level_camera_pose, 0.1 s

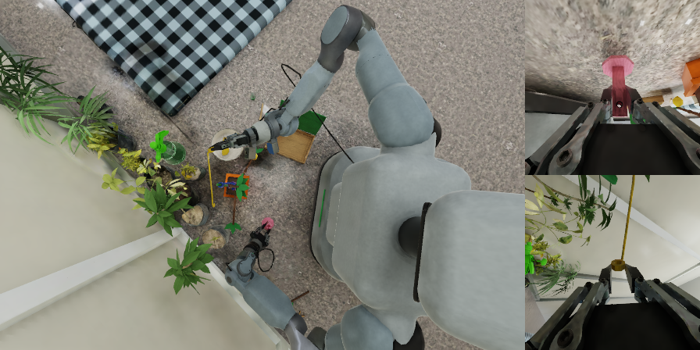R -173 805 136, -86 -36 -37, 47 -84 -26, 24. L 15 1175 -170, 40 76 50, -76 -3 65, 21. Camera 1251, -1 100 6, 100 1 0
R457701284414464463547416474024 L504794208540576550424497565021

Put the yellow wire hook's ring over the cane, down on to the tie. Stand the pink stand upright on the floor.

R454698279421460453557424468000 L503795208541575551423500564000
